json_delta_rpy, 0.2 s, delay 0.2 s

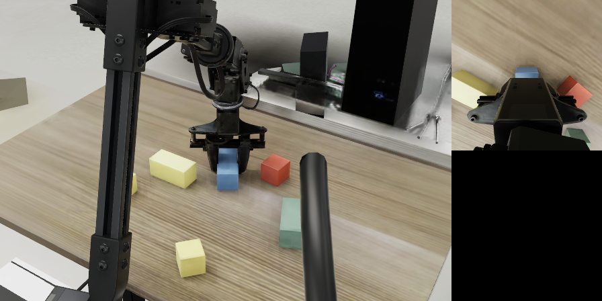R 352 93 21, 1 0 -100, 50 -87 0, 28. Camera -233 -251 494, 71 42 -56, 51 -86 0

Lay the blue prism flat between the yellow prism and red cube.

{"arm": {"position": {"x": 1.5, "y": 0.7, "z": 2.1}, "rotation": {"roll": 0.1, "pitch": -0.2, "yaw": -0.2}, "grip": 0.82}}
